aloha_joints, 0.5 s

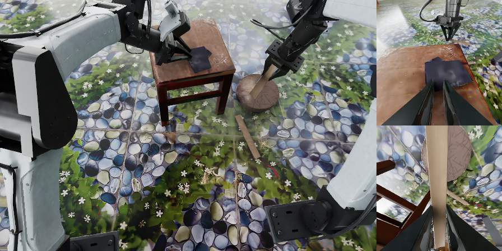R joints -6 125 98 -63 -12 39, 419 -300 193, 2 20 -98, -71 -69 -15, 24. L joints -22 139 118 -36 53 51, 474 -43 264, 0 -86 -51, -100 -1 0, 20. Camera 67 18 677, 40 -7 -92, -14 -99 2
[-0.376, 2.432, 2.054, -0.627, 0.926, 0.896, 0.20, -0.101, 2.185, 1.719, -1.107, -0.201, 0.686, 0.25]

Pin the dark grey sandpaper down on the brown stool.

[-0.376, 2.456, 2.044, -0.649, 0.895, 0.892, 0.20, -0.104, 2.273, 1.563, -0.772, 0.036, 0.541, 0.00]
